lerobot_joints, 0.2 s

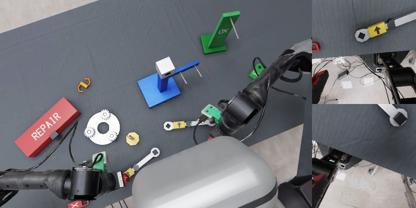R joints 32 133 -23 -3 -89 90, 179 -195 164, -16 3 -99, 36 -93 -9, 98. L joints -34 134 -20 3 88 -106, 173 199 179, -13 -5 -99, -13 -99 6, 99. Camera 204 34 919, 21 -9 -97, -39 -92 0
{"right_j1.pos": 31.6, "right_j2.pos": 133.4, "right_j3.pos": -22.6, "right_j4.pos": -2.8, "right_j5.pos": -89.1, "right_j6.pos": 90.3, "right_grip.pos": 100, "left_j1.pos": -34.5, "left_j2.pos": 133.7, "left_j3.pos": -20.1, "left_j4.pos": 2.6, "left_j5.pos": 87.7, "left_j6.pos": -106.1, "left_grip.pos": 100}

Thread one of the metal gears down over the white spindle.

{"right_j1.pos": 31.6, "right_j2.pos": 133.4, "right_j3.pos": -22.6, "right_j4.pos": -2.8, "right_j5.pos": -89.1, "right_j6.pos": 90.3, "right_grip.pos": 100, "left_j1.pos": -33.6, "left_j2.pos": 133.1, "left_j3.pos": -22.4, "left_j4.pos": 2.8, "left_j5.pos": 87.3, "left_j6.pos": -106.7, "left_grip.pos": 63}
